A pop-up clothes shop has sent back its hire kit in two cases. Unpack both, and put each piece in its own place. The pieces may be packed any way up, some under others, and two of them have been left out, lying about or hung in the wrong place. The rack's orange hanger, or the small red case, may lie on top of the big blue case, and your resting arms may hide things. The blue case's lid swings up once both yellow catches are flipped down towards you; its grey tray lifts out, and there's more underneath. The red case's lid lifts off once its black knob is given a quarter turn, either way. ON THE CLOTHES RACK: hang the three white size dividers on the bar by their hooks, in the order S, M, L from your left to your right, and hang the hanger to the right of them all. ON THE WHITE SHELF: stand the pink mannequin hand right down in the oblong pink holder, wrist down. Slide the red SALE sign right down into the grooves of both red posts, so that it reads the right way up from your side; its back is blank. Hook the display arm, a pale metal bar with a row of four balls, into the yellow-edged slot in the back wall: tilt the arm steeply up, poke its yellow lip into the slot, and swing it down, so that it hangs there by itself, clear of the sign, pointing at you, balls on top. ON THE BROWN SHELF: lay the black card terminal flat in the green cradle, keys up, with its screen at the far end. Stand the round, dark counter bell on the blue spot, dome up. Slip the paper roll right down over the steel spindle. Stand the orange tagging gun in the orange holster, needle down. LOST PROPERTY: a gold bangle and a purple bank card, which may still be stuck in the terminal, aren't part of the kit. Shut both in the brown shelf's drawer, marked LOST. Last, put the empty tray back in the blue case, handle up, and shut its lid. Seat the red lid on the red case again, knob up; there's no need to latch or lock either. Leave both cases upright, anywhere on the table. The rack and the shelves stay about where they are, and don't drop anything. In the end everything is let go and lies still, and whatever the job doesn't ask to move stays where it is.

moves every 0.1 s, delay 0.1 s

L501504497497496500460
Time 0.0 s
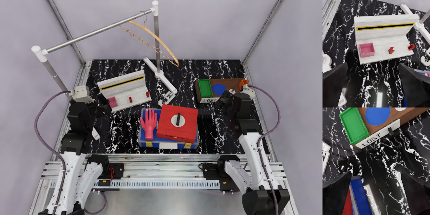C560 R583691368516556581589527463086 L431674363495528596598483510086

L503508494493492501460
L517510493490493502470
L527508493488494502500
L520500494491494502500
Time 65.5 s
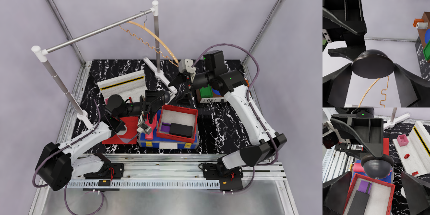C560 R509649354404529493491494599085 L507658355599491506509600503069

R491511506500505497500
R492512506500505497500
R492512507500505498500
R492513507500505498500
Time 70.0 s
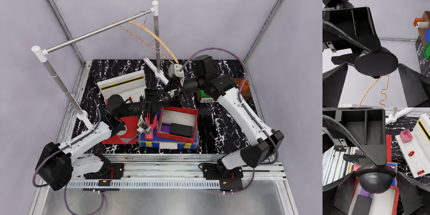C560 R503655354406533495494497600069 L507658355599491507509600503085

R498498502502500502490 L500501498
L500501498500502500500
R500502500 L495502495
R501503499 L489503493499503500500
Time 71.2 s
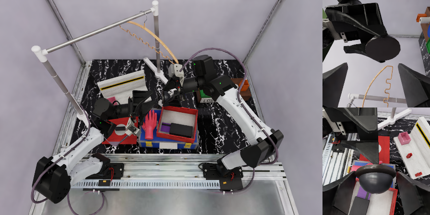C560 R503656356406533496494495600069 L495656353599489508510599507085

R532521520509513486490 L500511497495502501500
R535522521510513484490 L500512498495502501500
R538523521510512483490 L500512498495502501500
R538523521510511483490 L500511498496501502500
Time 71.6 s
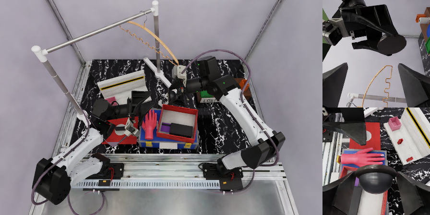C560 R511662362410543509504489599069 L495657352599489507510599506085

R542524523509511481490 L500509499497501501500
R543525523510510480490 L500505499
R540522521509509481490 L500504500
R542523523508508479490
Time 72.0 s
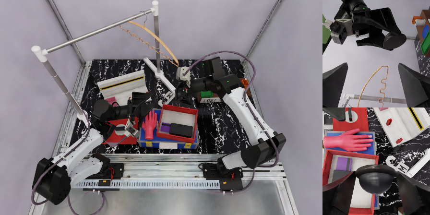C560 R521668368418554521512481597069 L495659352599490506509599503085

R543525524507508478490
R540524523506507479490
R542524526506506477490
R543524527506505476490
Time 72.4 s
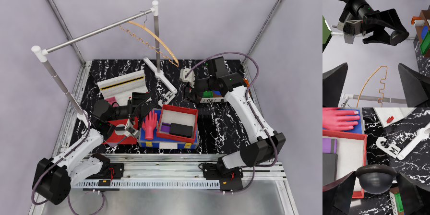C560 R531674374429565528514474596069 L495659352599490506509600503085

R541520525505504477490
R543519526505503476490
R545517526504501476490
R542515524504501477490
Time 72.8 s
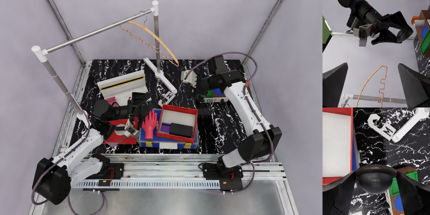C560 R539681380441574531513470595069 L495659352599490506509600503085

R545517524502500476490
R546519523501499475490
R542515521501498476490
R545517522499497475490
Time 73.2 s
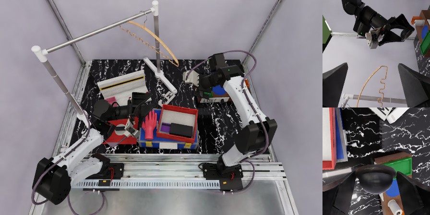C560 R551688388457584532507467594069 L495659352599490506510599503085

R546517521498496474490
R543514519498496477490
R546516519496495476490
R547517518495494475490
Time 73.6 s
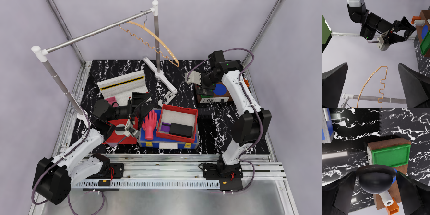C560 R560694394471591529499469595069 L495659352599490506510599503085

R543513516495494477490
R545516515493493476490
R547516514491492475490
R542512512492493478490
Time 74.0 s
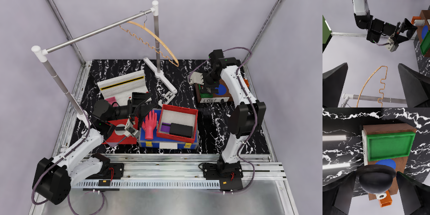C560 R569699401485596524489474596069 L495659352599490506510599503085

R545514513490492477490
R547515512488491477490
R541510510489492480490
R542513511489492480490
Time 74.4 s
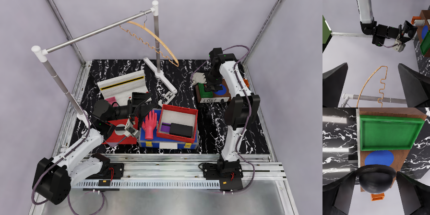C560 R579705408498598519480481596069 L495659352599490506510599503085

R540512509489492481490
R537509509490492482490
R533512507491493484490
R529512502492495486490
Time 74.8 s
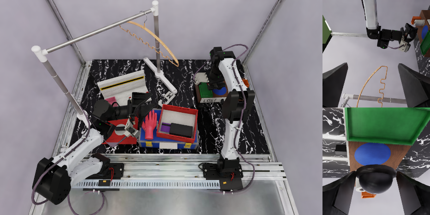C560 R586710414507599514474489596069 L495659352599490506510599503085

R524511500493496488490
R522508501494496490490
R520505502495497491490
R519502502496497491490
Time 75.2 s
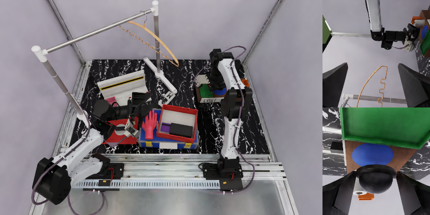C560 R588714415510599510471493595069 L495659352599490506510599503085

R517502498496498492490
R515503496496498492490
R514505495496498493490
R515508493495499493490
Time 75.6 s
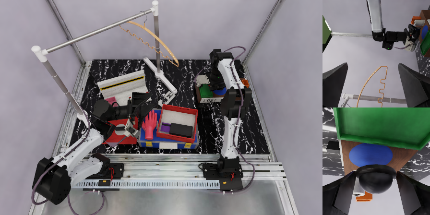C560 R589715416511599511470493595069 L495659352599490506510599503085

R514508491494499493490
R515505491494499493490
R515503491494499493490
R514503491494499493490
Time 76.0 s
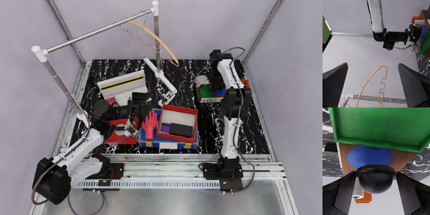C560 R589716416511599510470493595069 L495659352599490506510599503085

R514503491494499493490
R515503491494499493490
R513503492495499494490
R510502492495499495490
R506501494496499497490
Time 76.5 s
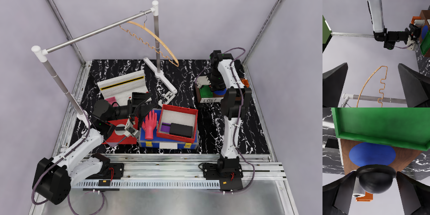C560 R592717415516598508470497595069 L495659352599490506510599503085

R502500496498499498490
hold
R499499500
R498499501
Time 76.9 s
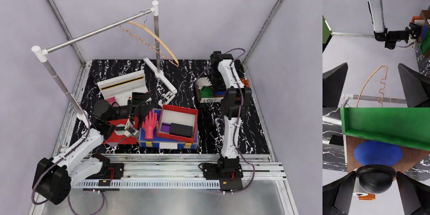C560 R593717414518598505469500595069 L495659352599490506510599503085

R498499501
R498498501
R498498501
R498498501
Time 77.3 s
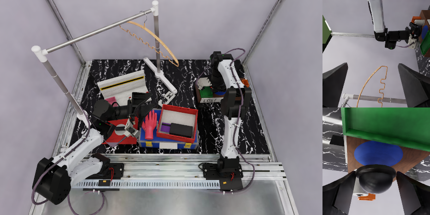C560 R593718414518598505469501595069 L495659352599490506510599503085

R498497502
R499496502
R499496502
R500496501
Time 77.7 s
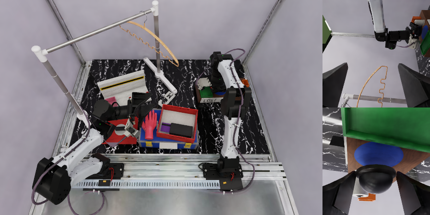C560 R593718414518598505469501595069 L495659352599490506510599503085

R499496501
R499497501
R499497500
R500497500
R500497500
R499500503
R499502505503500500490
R499506505503500499490
R499510505503500498490
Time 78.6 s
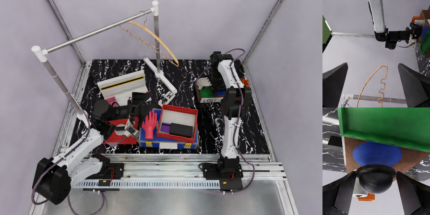C560 R593718415518598506469500595069 L495659352599490506510599503085

R499510504502500498490
R499507504503500498490
R499504504503500497490
R499504501502500497490
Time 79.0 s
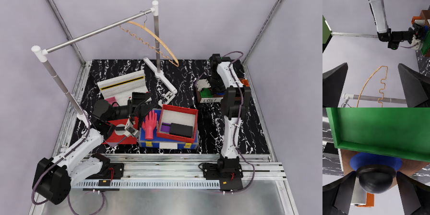C560 R593723415518598507469499595069 L495659352599490506510599503085

R499502500501500497490
R499502499
hold
R500498500
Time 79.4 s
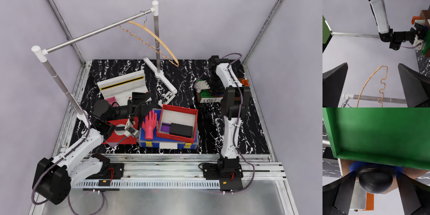C560 R593725415519598507468500595069 L495659352599490506510599503085

R500497500
R500497500
R500497499
R500497499
R500498499
R500497500
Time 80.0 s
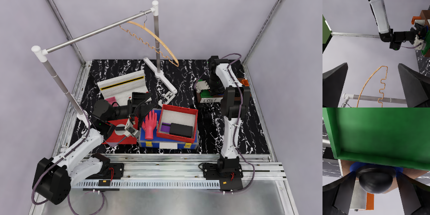C560 R592725415520598507468499595069 L495659352599490506510599503085

hold
hold
hold
hold
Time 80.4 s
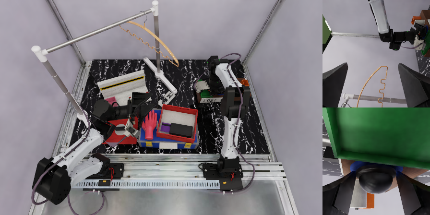C560 R593724415521598507469499595069 L495659352599490506510599503085

hold
R500500500499500500516 L501510503494497504486
R500500500499500500516 L503519506489494508486
R500500498499500500515 L505526505483491512490
R500500497498500501500 L507531502480489515500
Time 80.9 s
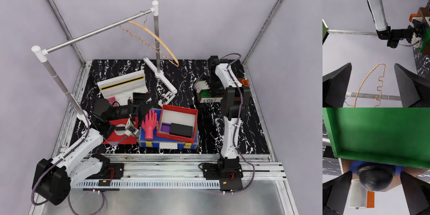C560 R593724415521597507469499595084 L495661354599495511506600498072

R499494494497500501500 L509533499478488517500
R499487492496500501500 L509535499477487519500
R498479492496500501500 L508537500475486520500
R497475493497500501500 L506537499475486520500
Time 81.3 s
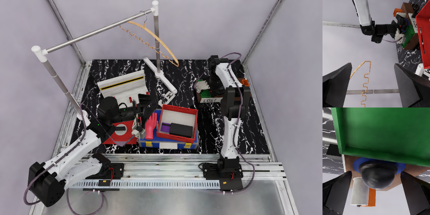C560 R593721414521598506469501595084 L499665352597511520493598481072

R495474494499502502500 L506537498475486520500
R494476495500503504500 L506536497475486519500
R492479493503507508500 L506534495475487519500
R491481492506511512500 L506532494475487518500
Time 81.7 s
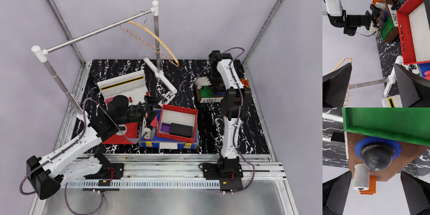C560 R592712414521597509471498596084 L503672351591532526480590461072

R490484485507515516500 L506529492476487517500
R490487479507518519500 L506528490476487517500
R491491476507520521500 L506528489476488517500
R493493477507521522500 L506527489476488517500
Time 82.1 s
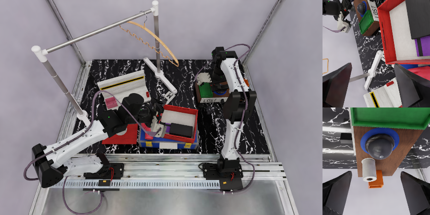C560 R590704408511598514486487598084 L507678349581552527471576442072

R492494479508522522500 L505527488476488517500
R491494480508521523500 L505526486476488517500
R490494480508521523500 L505526485476488517500
R489492481509521523500 L505525484476488517500
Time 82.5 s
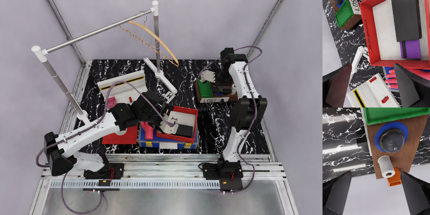C560 R589699399499598522509478597084 L510683348569569523467558425072

R490492482509521523500 L504525483475488517500
R489492483509520523500 L503524482475488517500
R489491484509520523500 L503524481475488518500
R489492484508520523500 L502523479475489518500
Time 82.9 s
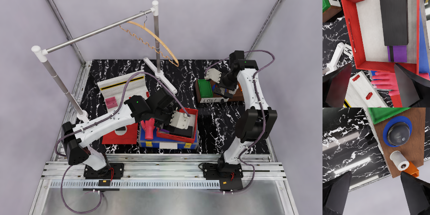C560 R589693390489594533533472590084 L515688347555582515470537412072

R489492484508520524500 L503522478476489518500
R489491485508519524500 L502522478475489518500
R490491485508519523500 L506519479477491515500
R490491487508517522500 L509516481479492513500
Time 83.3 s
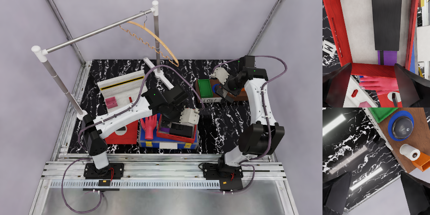C560 R588688382482588544555472579084 L519693346541591505476517404072

R491496494506512518500 L504512481483495509500
R492500499504508515500 L503512482487497506500
R493503503503506512500 L502512482489498503500
R494506504502504511500 L505512485491499502500
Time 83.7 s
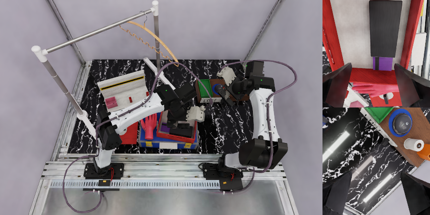C560 R587684377479583552567474570084 L521697345535594499481506402072

R495505503502504509500 L508512487492499501500
R495503505502502508500 L509510488493500500500
R495504506502501507500 L506509487494501500500
R496505507502500507500 L505508487494501499500
